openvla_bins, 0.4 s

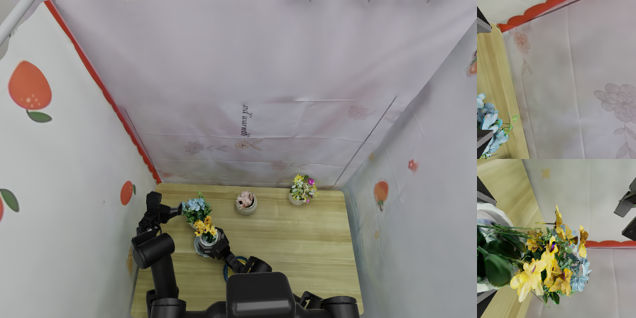R -148 355 1232, -69 -50 53, 71 -62 34, 89. L -295 173 1140, 20 -43 88, 97 23 -11, 107. Camera 1329, 1 -49 -87

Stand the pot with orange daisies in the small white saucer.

123 133 134 128 128 128 115 128 128 128 128 128 128 255
